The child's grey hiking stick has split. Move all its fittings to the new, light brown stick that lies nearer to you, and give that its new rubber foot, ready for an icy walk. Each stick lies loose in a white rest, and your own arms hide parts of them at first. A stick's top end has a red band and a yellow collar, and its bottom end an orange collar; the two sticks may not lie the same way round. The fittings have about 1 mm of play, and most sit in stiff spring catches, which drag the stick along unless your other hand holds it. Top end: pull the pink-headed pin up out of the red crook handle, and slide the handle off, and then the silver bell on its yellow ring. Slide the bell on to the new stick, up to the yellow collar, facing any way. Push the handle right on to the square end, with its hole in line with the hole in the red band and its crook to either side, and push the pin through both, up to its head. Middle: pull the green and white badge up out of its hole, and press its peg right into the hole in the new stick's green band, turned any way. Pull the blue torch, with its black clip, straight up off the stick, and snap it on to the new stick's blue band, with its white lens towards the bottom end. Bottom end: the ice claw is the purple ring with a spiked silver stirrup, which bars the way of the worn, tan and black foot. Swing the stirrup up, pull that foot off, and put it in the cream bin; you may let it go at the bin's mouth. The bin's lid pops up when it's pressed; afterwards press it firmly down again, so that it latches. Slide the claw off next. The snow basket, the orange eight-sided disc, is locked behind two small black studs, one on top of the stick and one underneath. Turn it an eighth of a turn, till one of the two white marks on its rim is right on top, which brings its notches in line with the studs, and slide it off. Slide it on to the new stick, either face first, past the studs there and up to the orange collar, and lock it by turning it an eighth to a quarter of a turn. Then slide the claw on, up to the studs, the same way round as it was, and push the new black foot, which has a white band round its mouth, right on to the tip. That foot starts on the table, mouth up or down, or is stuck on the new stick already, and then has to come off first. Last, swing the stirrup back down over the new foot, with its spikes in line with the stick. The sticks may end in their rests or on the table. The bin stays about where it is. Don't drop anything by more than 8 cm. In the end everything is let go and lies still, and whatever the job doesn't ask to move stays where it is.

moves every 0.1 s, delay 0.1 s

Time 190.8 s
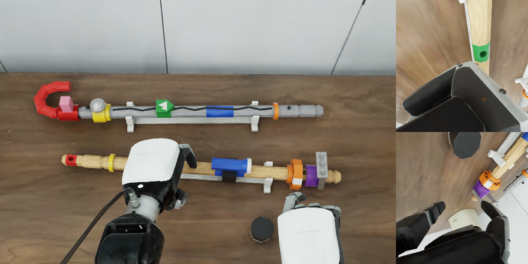C563 R544692306546574549463466586060e552700202 L492696327544590503522486597047e469693240

R474507496501497491500 L480496516502494505500
R473506496502497488500e498500499 L478498517502493506500
R468509495501495490500e501500502 L478497516502493506500
R473507496500496491500 L486499510501496503500
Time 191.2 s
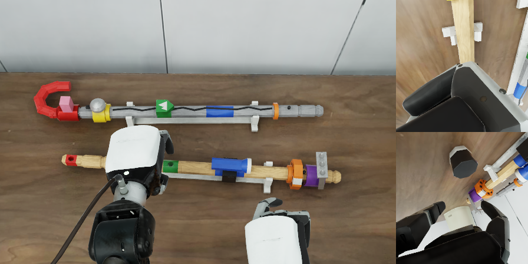C563 R534694304554567552455470584060e549699201 L485696333537593507515486598047e470692243

R480505498500497491500 L494500506e506498501
R482504499500498493500e505501511 L497501504e508498499
R484503499500498495500e509502514 L500501502501499500500
R487500501501498495500 L501501502
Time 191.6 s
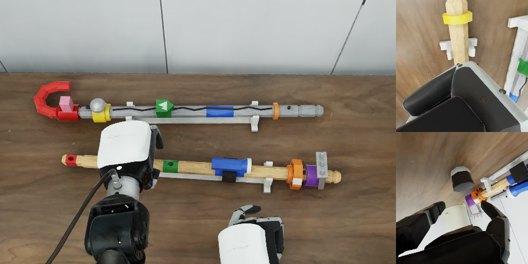C563 R528697303559562552451476584060e550700202 L482696334535593509513486598047e470691243

R493499501501499497500
R495502501497499498500e508501515
R496504502493499497500e509501521
R495502504492498496500
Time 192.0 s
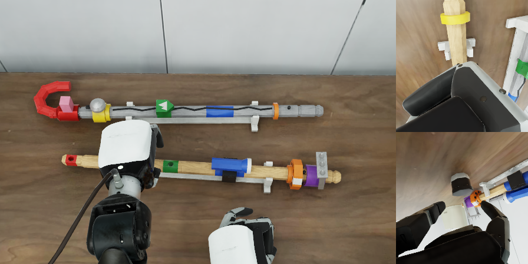C563 R526699303561562549449483584060e551700206 L482697335535593509513485598047e471691243

R497500504493499498500
R499500503493499500500
R501498503496500500500e507500517
R501496503e508500514
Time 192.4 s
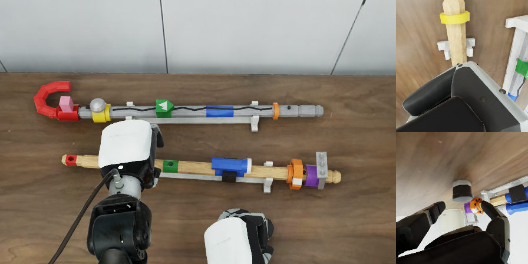C563 R525701303562566543448493585060e552700211 L483697335535593509513485598047e471691243

R499496504
R499498502
hold
hold
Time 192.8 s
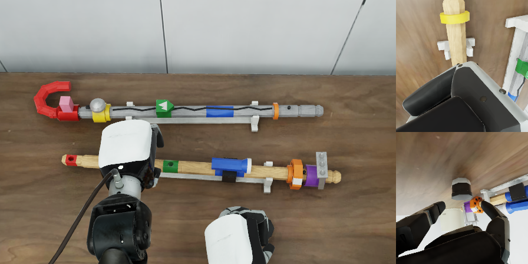C563 R525700304562565544448492585060e554700214 L483696335535593509513485598047e471691243

hold
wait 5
R502505502 L500506500
R505510504 L501512501
R505509503 L501512500
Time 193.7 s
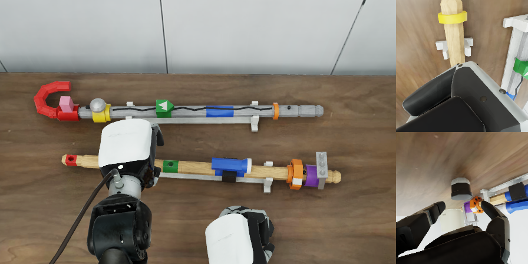C563 R525701304561565545448491585060e555700214 L483697336535593511513483598047e471691243

R506509502 L501513498
R504509502e510500504 L501511499
R505510502e511499505 L501512499
R504509503 L501512499
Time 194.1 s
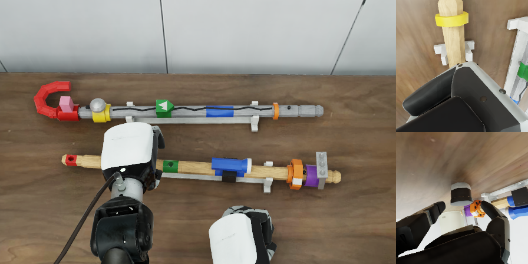C563 R527704305561565544448491585060e557700214 L483701336535593511513484598047e471692242

R503507503 L500510499
R502507502 L500510499
R502507502 L500510499
R502505501e507499504 L500508499
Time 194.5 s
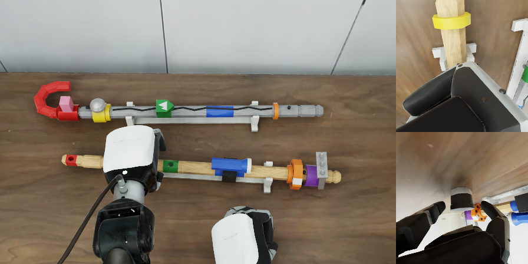C563 R528706306561565544448491585060e559700215 L483704336535593510513484598047e471692241

R502503500e506499505 L500505499
R501501501 L500503499
R500501501501500500460 L500502499500500500460
R500501500500501500460 L500502499499500500460
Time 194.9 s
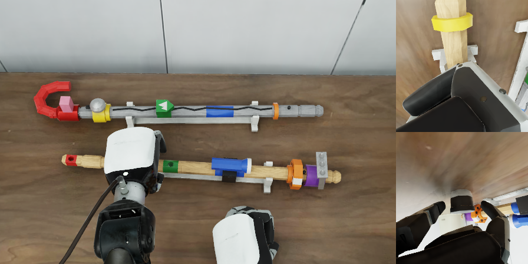C563 R529707306561565544448491585036e561700216 L483705336535593510513484598020e470693240

R500501500500500500467 L500502499499500500484
R500500500500500500469 L500502500500500500483
R500500500500500499469 L500502500500500500483
R500500500500500499469 L500502499499500500483
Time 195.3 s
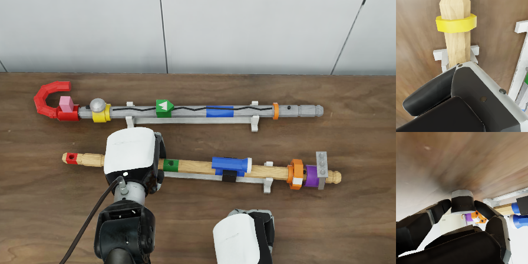C563 R529707306562565544448491585036e561700216 L483705336535593510513484598022e470693240

L500502499
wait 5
R501490500504500501490
R502480500508501502490
R508477500508502507490
R514480500505502512490
R522486501500503516490
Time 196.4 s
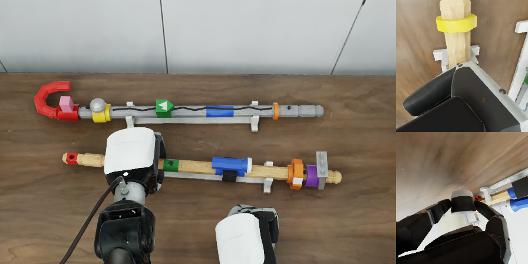C563 R530700307558566549450481585036e563700215 L483705336535593510513484598022e470693240

R527488502498504518490
R531488504498505520490e510499492
R533489504497506520490e507499491
R533490504497506520490
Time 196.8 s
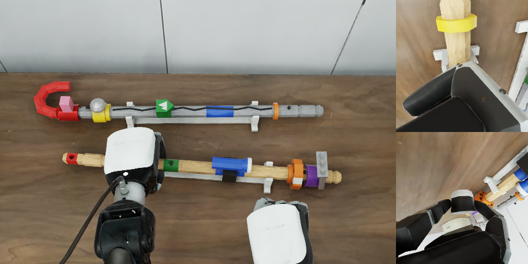C563 R539697308539581544461472588036e568699214 L483705336535593510513484598022e470693240

R532491504497505519490
R533493506497505518490
R533493507497506518490e505499498
R533495508497506518490e499500498
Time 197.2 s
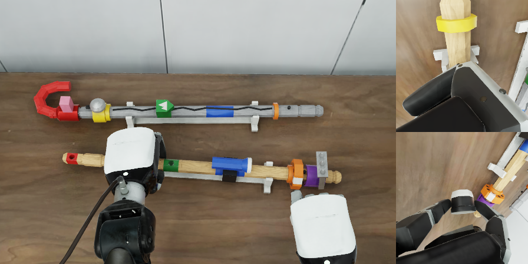C563 R550696309518591537472469591036e573698213 L483705336535593510513484598022e470693240

R532495509497506519490
R532498509496506519490
R534499510496506518490e506498504
R534498511497506518490e502499506
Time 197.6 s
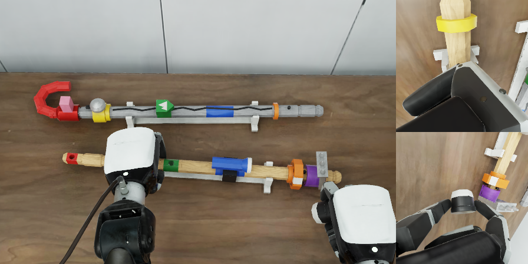C563 R558696311497595532484468593036e575697214 L483705336535593510513484598022e470693240

R532498511497506518490
R529500512496506519490
R527501514496506518490
R525502518496506518490e498499518
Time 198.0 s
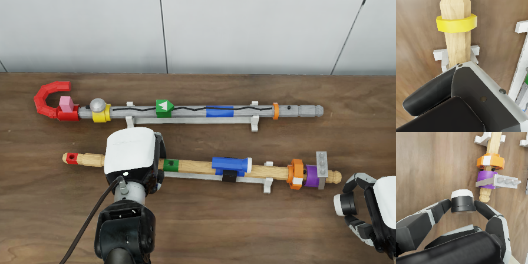C563 R568696315471592527499471596036e576697218 L483705336535593510513484598022e470693240

R521504520496505519490e494499521
R516504523496505521490
R512506523496504519490
R508504517498503512490
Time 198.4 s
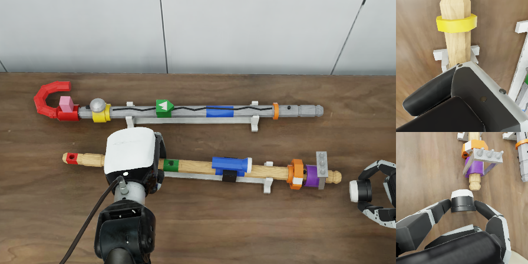C563 R575699323450583525510477597036e576696224 L483705336535593510513484598022e470693240

R506504514498503510490
R504503513499503510490e492499515
R504503513499502510490e491499515
R501501509499501507490
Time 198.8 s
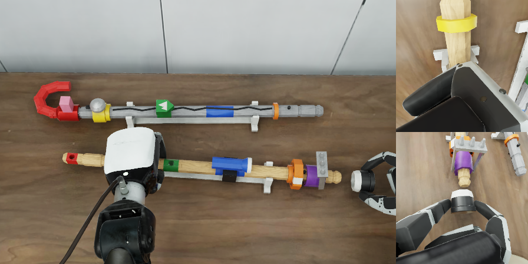C563 R577701327441577525516481597036e575695229 L483705336535593510513484598022e470693240

R498502506499501504490
R496503504500501503490
R495504503500500503490
R497504502
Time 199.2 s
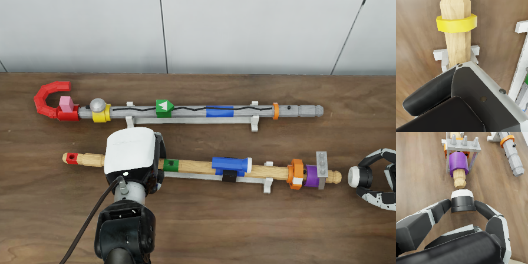C563 R576703329438575524518483597036e573695232 L483705336535593510513484598022e470693240

R496502502
R495502501
R496501501
R498500500e493501501
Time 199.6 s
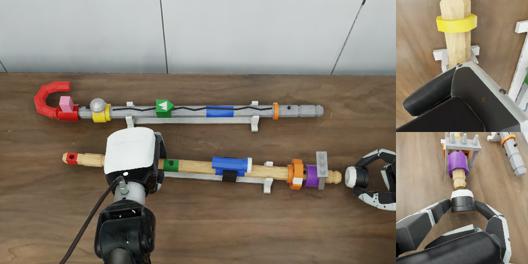C563 R575704329437574524518483597036e572695232 L483705336535593510513484598022e470693240

Re494501501
hold
hold
hold
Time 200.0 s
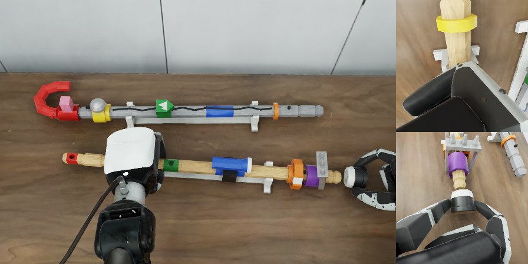C563 R575704329437574525518483597036e571696232 L483705336535593510513484598022e470693240

hold
R498501500
R496503500
R495504499
R495504499
R493503499500498500490
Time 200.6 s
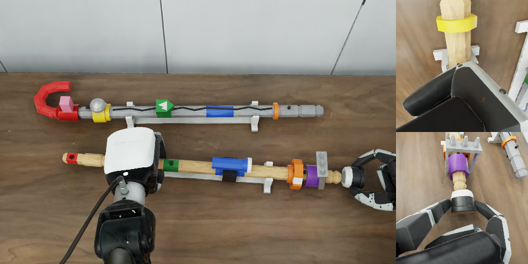C563 R573704330437574525518483597036e570696232 L483705336535593510513484598022e470693240

R491502500
R490501500499498499490
R489501500499499498490
R489500500500502500490 L502500500
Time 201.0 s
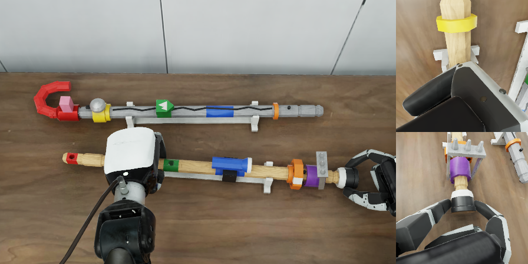C563 R571705330438575523515483597036e568696232 L483705336535593510513484598022e471693240

R486501500500504503490 L503500500
R487501500500501504490 L505500500
R488500500500497504490 L506500499
R486500499500494502490 L507500499
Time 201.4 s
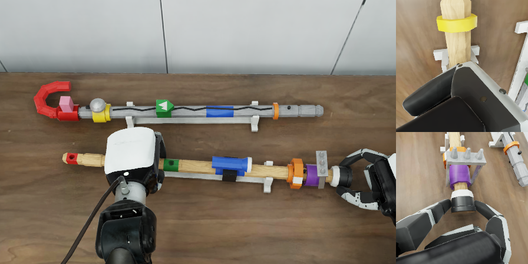C563 R568705330436573525519483597036e565697232 L483705336534593511512484598022e471692240

R485500499500493499490 L509500499
R486500500500497497490 L510500499
R483500500500501497490 L511500499
R479500500500503501490 L512500499
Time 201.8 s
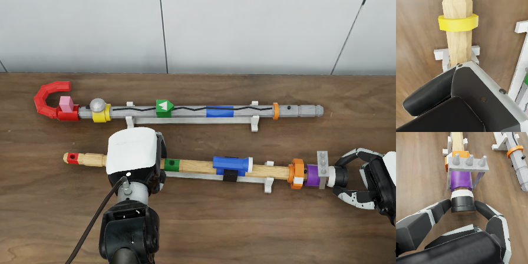C563 R567705331440576525517482597036e564697232 L484705336534593511511484598022e472692240

R475501499500502505490 L514500498
R472501498500497506490e478501501 L516500498
R471500499500493507490e484500504 L519500497499503498490
R472500499499490505490 L519500497499503498490
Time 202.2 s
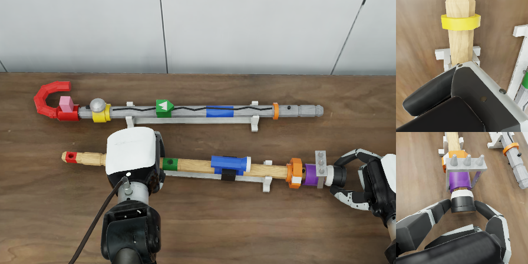C563 R566705330440575528522482596036e560697232 L483705336532594513509484598022e472692240

R473500500499489502490 L519500497499504497490
R473500499499494501490 L519500497499505497490
R473500499500500501490 L519500497499505497490
R477500498 L517500497499505497490
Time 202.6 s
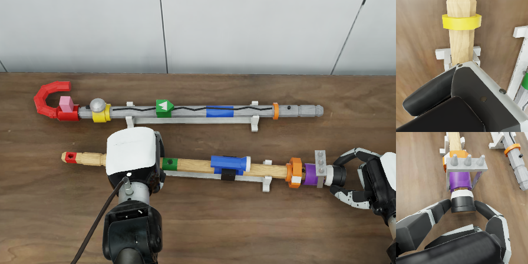C563 R566705331441576527521482596036e560697233 L483705336532594513508484598022e473692240

R481500498500496504490 L514500497499505497490
R485500498499494504490 L513500497499505497490
R489500498499494503490 L510500497499504498490
R492500499500494502490 L509500497499504498490
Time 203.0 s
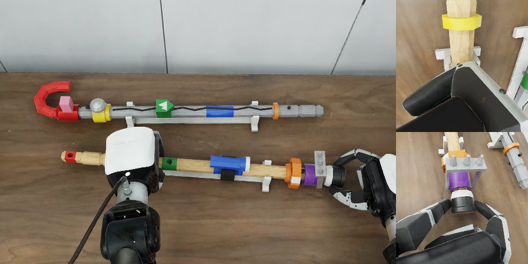C563 R565705330440575527522483596036e559697232 L483705337533594512509484598022e472692240

R495500499500495502490 L507500497499504498490
R498500499500496502490 L506500497499504498490
R500500499 L504500498499503498490
R503500500e502499503 L502500498
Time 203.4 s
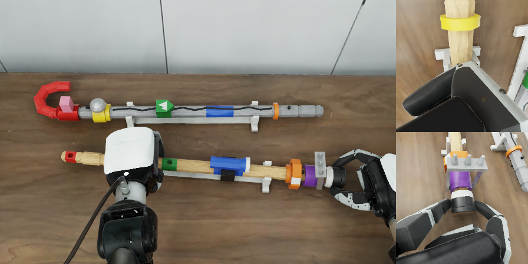C563 R565705330438574525518483597036e561697233 L483705336534593511511484598022e471692240

R504500500 L501500498
R503500500
R502500500
hold
